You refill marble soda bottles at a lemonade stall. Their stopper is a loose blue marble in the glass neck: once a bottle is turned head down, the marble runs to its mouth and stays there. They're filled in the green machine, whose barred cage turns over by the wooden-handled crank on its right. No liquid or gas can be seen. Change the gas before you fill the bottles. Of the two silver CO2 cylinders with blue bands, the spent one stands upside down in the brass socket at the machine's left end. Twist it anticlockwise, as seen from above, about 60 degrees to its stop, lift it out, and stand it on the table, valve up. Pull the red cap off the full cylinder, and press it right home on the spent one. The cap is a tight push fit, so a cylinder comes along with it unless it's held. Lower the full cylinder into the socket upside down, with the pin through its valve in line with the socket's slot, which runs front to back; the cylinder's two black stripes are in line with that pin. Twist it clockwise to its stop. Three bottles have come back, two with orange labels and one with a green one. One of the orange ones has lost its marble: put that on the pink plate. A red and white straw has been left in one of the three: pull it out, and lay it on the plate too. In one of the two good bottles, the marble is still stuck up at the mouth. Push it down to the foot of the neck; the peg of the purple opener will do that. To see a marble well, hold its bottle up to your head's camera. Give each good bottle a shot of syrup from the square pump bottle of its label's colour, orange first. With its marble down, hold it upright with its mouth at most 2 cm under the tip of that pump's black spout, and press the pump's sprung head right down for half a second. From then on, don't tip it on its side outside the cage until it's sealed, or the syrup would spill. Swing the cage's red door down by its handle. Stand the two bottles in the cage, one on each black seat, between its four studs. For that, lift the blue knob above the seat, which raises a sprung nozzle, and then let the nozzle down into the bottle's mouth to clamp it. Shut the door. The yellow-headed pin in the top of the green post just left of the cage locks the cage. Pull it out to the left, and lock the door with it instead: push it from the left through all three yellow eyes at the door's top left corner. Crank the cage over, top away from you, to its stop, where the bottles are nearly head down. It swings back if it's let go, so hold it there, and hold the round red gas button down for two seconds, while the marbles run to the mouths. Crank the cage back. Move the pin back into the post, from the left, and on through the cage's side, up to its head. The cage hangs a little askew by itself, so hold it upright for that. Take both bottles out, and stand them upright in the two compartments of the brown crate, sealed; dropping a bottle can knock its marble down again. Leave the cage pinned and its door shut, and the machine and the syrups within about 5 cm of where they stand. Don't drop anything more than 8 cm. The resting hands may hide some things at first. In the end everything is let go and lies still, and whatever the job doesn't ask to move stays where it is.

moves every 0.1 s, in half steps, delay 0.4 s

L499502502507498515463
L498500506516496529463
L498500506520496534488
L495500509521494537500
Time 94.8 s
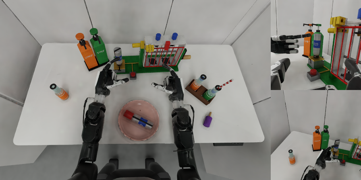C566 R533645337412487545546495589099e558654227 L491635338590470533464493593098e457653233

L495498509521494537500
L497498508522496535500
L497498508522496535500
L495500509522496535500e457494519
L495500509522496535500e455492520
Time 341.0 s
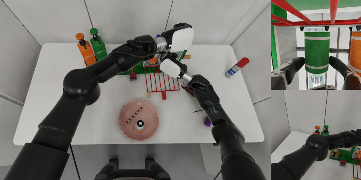C566 R548646371512510599401497512040e588628267 L548617370508550586600500491021e468587295

hold
hold
hold
R503500499500500500523 L501502498499500502527
R501500498500500500523 L501502498499500502527
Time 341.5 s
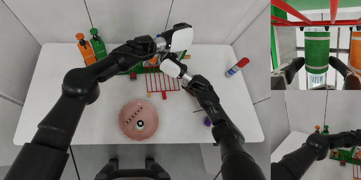C566 R548646371512510599401497512040e588628267 L548617370508550586600499491021e468587295

R502500501500500500519 L501500498500500500514
R500498500500500500506 L503498499500500500505
hold
hold
hold
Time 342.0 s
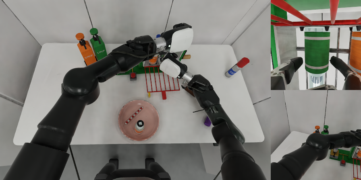C566 R548646371512510599401497512050e588628267 L548618370508550587600500491035e467586295

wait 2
R499498489 L497480478
R497496478 L495462454
R500498475 L497452448
R502496463 L496466473
R504494453 L496484492
R502498463 L496496501
R503500465 L497498503
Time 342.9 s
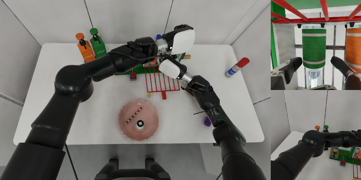C566 R547644368511510599401497511051e589629265 L547615365506550586600501492036e463585296

R505498468
R505496468
R505498472e510510472
R506500477e506510477
R506498481
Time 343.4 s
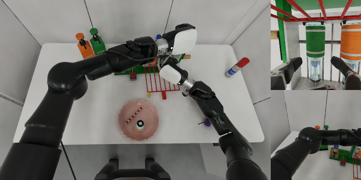C566 R546643360511510599401497511051e595631258 L547612363507550587600501491036e460583297

R503498484
R505498485
R505498485
R506500489
R506502496
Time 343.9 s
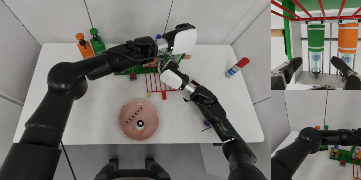C566 R546642354510510599401497511051e597633253 L547611363507549587600501491036e460583297

R504502499
R504500499
R504500499
R506500500
R504500501
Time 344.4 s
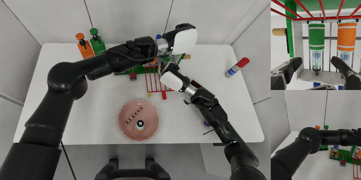C566 R546642352510510599401497511051e599633250 L547611363507549587600501491036e460583297

hold
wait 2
R498508480498496499486 L489488496495494484500
R498516461496494501486 L478478490491488470500
R499524449493492502495 L465480490489484464500
R497526446491492501500 L461488491486484466500
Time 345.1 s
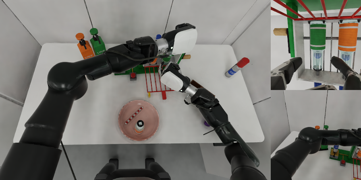C566 R547642352511510599401497511051e599633249 L547611363507549587600501491036e458584297

R495526446491492501500 L459492490486486466500
R494524445493492502500 L458494492486484466500
R494526445493490502500 L456502493484484465500
R494526445493490502500 L456506493484484465500e473578474
R495524446491492501500 L453510496484484467500e479588468
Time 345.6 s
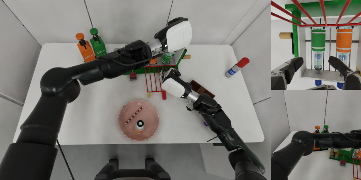C566 R547645344508513599400498508044e602633244 L542605361511553584597475502036e451590296

R494524445491492501500 L453518495481484464500
R494524445491492501500 L453520495480484466500
R494528445491492501500 L453520495482484466500
R495530446491492501500 L455518495484484467500e505582453
R495530447491492501500 L455520495482484466500e516588446
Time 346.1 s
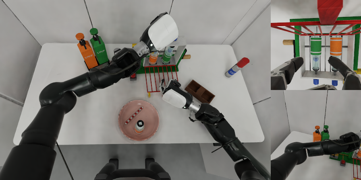C566 R547650332502519598400497502044e606634236 L531603361516557580584449520036e444604291

R494532449489492501500 L458530492479484463500
R493532451490492499500 L462532489481484464500
R493538458488494498500 L463532491483484464500
R493542464488494498500 L462532493483486464500e537566441
R492536493492494499500 L465536492483486464500e547566436
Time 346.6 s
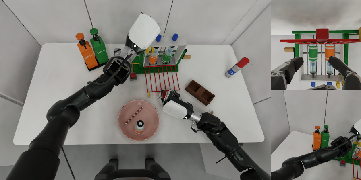C566 R546656321496525597400498497044e608633229 L520605361522562575562431538036e444620282

R495530521 L468540489479486463500
R496518537 L469542492481486464500
R491510539 L469538492483486464500e554542442
R490502524 L470538494484486467500e562540441
R492498510 L478538490483488469500
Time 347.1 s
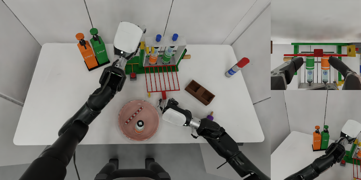C566 R545665314493533594400499493044e609633226 L510611359531564570534424555036e450634271

R493498502 L486530491487490476500
R496498501 L492522497493494483500
R494498500 L501518504496496488500e549506474
R494498500 L502518507497496490500e554502478
R496498501 L508520503493498489500
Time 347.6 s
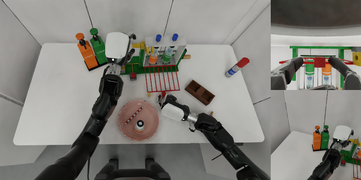C566 R545667320493534594400499493044e606634231 L503619358540564566507426567036e459642260

L508520503494498492500
L504516506496498492500
L504516506496498492500e527498490
L504510501e524498491
L507504498
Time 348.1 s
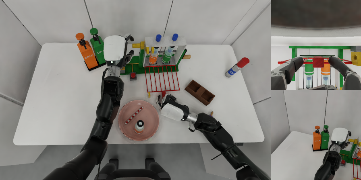C566 R544667320492533594400499492044e606635231 L502622359543562566497428570036e467643256

L505500498
L504500499
L505500498
L505500498
hold
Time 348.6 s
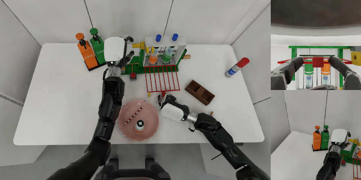C566 R544667320492533594400499492044e606635231 L502624360544562565493430571036e470643254

hold
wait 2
R501500498500500500460
R500500500500500500460
R502502501498500499488
R504502501498502499487
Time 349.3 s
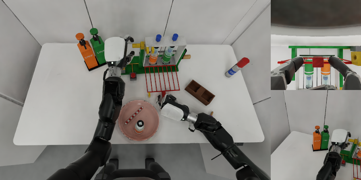C566 R544667320492533594400499492044e606635231 L503624360545562565494430571036e471643254

R503502499500502500487
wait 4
R503488499
R503474497
R499454496
R499440497
R498412506
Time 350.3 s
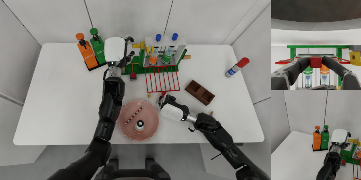C566 R543666320491533594400498491017e606634231 L503624360544562565494430571036e471643254

R497392516
R495378532506496500490
R495372547508496501490e539432566
R492370567510498501490e532426585
R491374582513498498490
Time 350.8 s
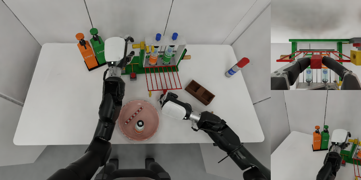C566 R543656319493537593400498493017e611630232 L503624360544562565494430571037e471643254

R491386594513498498490
R490396602511498499490e492434599
R491418600508500501490e485436592
R492438592509500499490
R492452580506500500490
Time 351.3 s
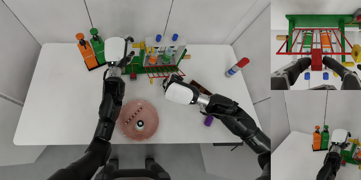C566 R543634330492538592400499491017e617617246 L503624360544562565494430571037e471643254

R491466569e479460556
R493474559e483456549
R494478549
R496484530
R495486526
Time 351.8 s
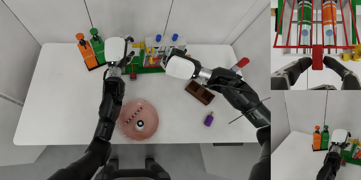C566 R541620349491535593400499491018e613607263 L503624360544562565494430571037e471643254

R496488524e495470521
R496488524e496464524
R496488518
R497488516
R496490518
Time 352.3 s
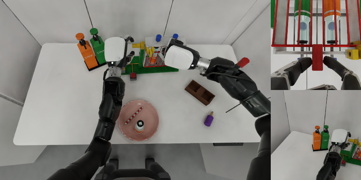C566 R540618358492535593400498492018e610601270 L503624360544562565494430571037e471643254

R497490520
R496492518e492478516
R496492511e496480511
R497494508
R497492508
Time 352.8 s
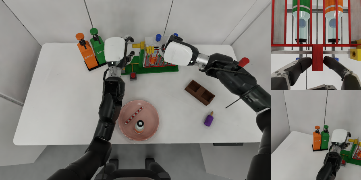C566 R540618361491534594400499491018e609598273 L503624360544562565494430571037e471643254

R497492508
R496492507
R496492507
R497492508
R496492507
R497492508
R497492508
R496492507
R496492507
R497492508
R497492508502500501522
R497492508502500501522
R496492507502500501515
R495494502502500501505
R496496501
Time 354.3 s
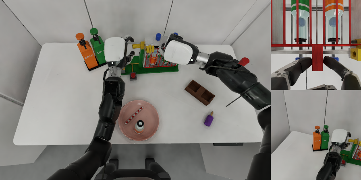C566 R540617362491535593400498491018e609595274 L503624360544562565494430571037e471643254

hold
hold
R499494485
R501490473
R502490475
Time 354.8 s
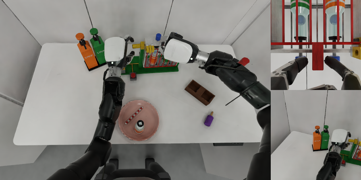C566 R540617363492534594400498492028e608595275 L503624360544562565494430571037e471643254

R509496480
R507496479
R507494479e518480489
R506494483e516478491
R507496486
R503494484
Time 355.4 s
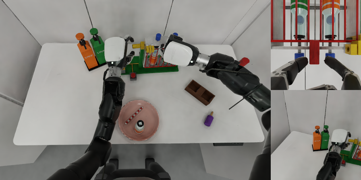C566 R539615358491534594400499491028e611594273 L503624360544562565494430571037e471643254

R505494485
R506496489
R504498493
R503502497
R504502499
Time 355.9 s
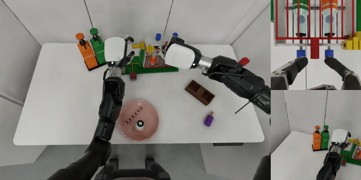C566 R539613355491533594400498491028e614592271 L503624360544562565494430571037e471643254

R504502499
R504502499
hold
hold
hold
hold
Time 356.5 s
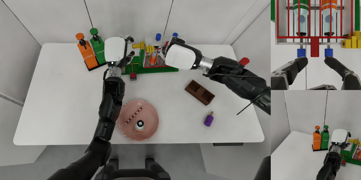C566 R540613354491533594400498491028e614591270 L503624360544562565494430571037e471643254

hold
R504486508497506514517
R509472516495514528517
R519472524492518531510
R525478526492520531505
R531486527490522530500
R533494526488522530500
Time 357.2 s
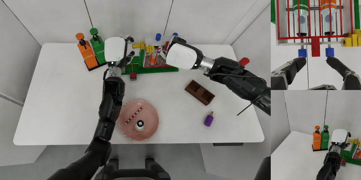C566 R541610355492535593401489495040e615592269 L503624360544562565494430571037e471643254

R538498526486522527500
R540502524486522527500
R544504526486522527500
R545508524485522526500
R545514522483520526500
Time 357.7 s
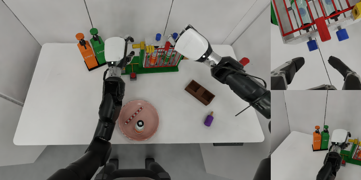C566 R550606361498543590408464516042e615596267 L503624360544562565494430571037e471643254

R543518521482520528500
R542526519480522527500
R539532516481520525500
R534538512479518524500
R534542512476518526500
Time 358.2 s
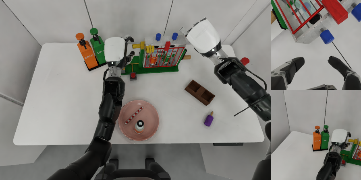C566 R560608366502554584422448535042e615600266 L503624360544562565494430571037e471643254

R530544510476518526500
R529546508477518524500
R524550504477516524500e485534495
R522552503476514526500e482534496
R518554502476514528500
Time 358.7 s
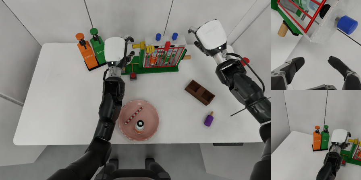C566 R570616370500569572443441557042e613605264 L503624360544562565494430571037e471643254

R516556501474514527500
R513554500474512527500
R513554500474512525500
R513554498474512525500
R510554497474512525500
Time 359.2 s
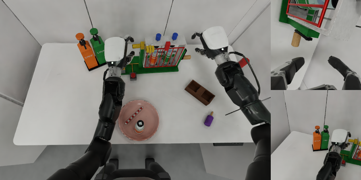C566 R577628371492582557466445576042e611610263 L503624360544562565494430571037e471643254

R506558500478512522500
R501558503481510519500
R497548501484508516500
R492536506491504508500
R489528509
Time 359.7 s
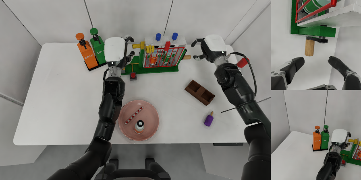C566 R580641370478589539486457589042e607614264 L503624360544562565494430571037e471643254

R486524510
R486516510
R489508507
R487506506e484510505
R489508507
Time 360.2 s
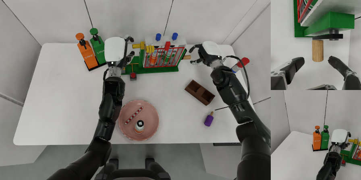C566 R581652371472591531495466594042e603617266 L503624360544562565494430571037e471643254

R485512507
R489514507
R490508505
R490500505
R492498504
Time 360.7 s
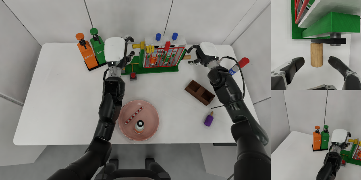C566 R579655372472591531494466594042e600619267 L503624360544562565494430571037e471643254

R492496504
R492496504
R492496504
R493498502
hold
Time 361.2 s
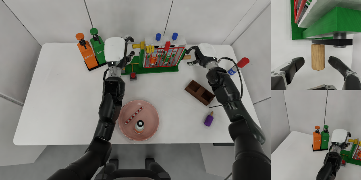C566 R579657372472591531495466594042e599619268 L503624360544562565494430571037e471643254

hold
hold
hold
R500500500500500500492
R500500500500500500492
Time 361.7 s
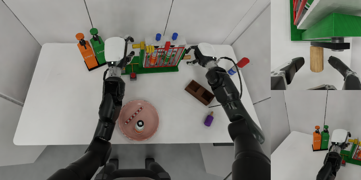C566 R578657373472591531494466594042e598619268 L503624360544562565494430571037e471643254

R500500500500500500484
R500500500500500500484
R500500500500500500484
R500500500500500500486
R501500498500500500489
R501500498500500500493
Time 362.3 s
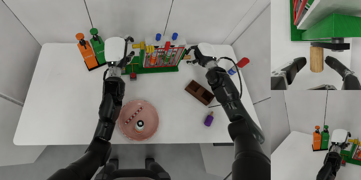C566 R578657373472591531494466594029e598619268 L503624360544562565494430571037e471643254

R500500500500500500493
R500498500500500500493
hold
hold
hold
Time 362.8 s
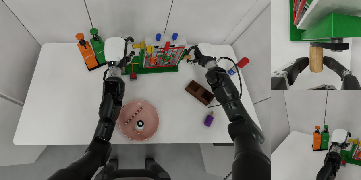C566 R578657373472591532494466594021e598619268 L503624360544562565494430571037e471643254

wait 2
L507510511
L512518519
L514520520
L516512516
L511504512
L509504510
L509504510
L509506510
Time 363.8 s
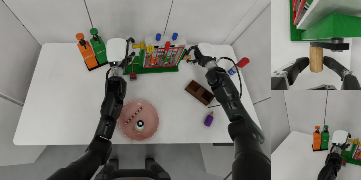C566 R578657373472591532494466594021e598619268 L504628363544562565494430571037e471642255

L511506512
L509504511
L506500506
L504498501
L502496501
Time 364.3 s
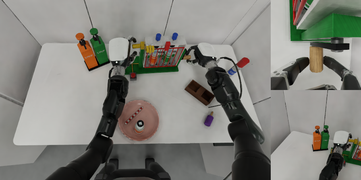C566 R578657373472591532494466594021e598619268 L506630365544562565494430571037e472641257

L502496501
hold
L502496501
hold
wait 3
L500500500500500500492
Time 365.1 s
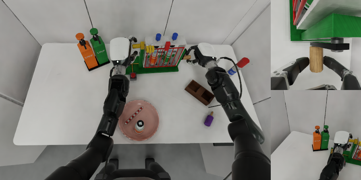C566 R578657373472591532494466594021e598619268 L506631366544562565494430571038e472640258

L500500500500500500492
L500500500500500500484
L500500500500500500484
L500500500500500500486
L500502500500500500489
L500502500500500500491
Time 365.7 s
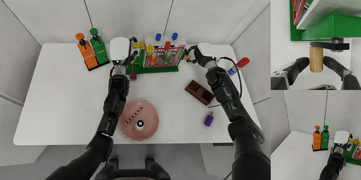C566 R578657373472591532494466594021e598619268 L507630366544562565494430571031e473640258

L500500500500500500495
L500500500500500500495
L500500500500500500495
hold
hold
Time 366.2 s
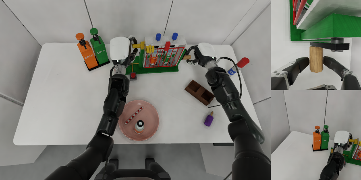C566 R578657373472591532494466594021e598619268 L507630366544562565494430571017e473640258

hold
L485500499500500500488
L472498501
L465498498
L458498498
L456500500
L455500502
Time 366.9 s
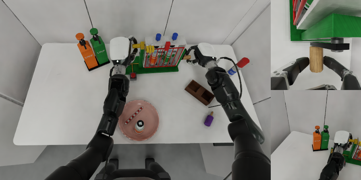C566 R578657373472591532494466594021e598619268 L506630366545562565494430571017e472640258

L459500503
L459500503
L461500502
L463502502
L475500500
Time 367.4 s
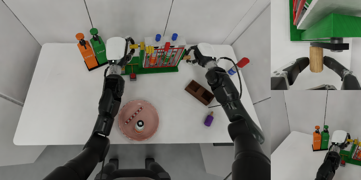C566 R578657373472591531494466594021e598619268 L503630365547562563495430572017e469641258

L483502500
L491502501499500502491
L496502501499500502491
L496502501500500500492
L496502501
